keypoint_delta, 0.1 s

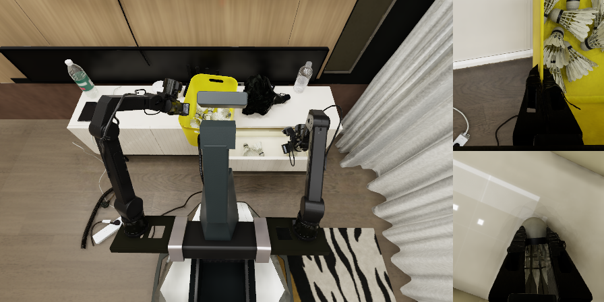R 331 1046 597, -17 87 47, 94 0 35, 20. L -200 770 633, 14 82 56, 99 -5 -16, 3. Camera 950, 0 88 48, 100 0 0

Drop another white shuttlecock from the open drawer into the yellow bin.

R492475502518498509481498495 L500500500496500501504500499
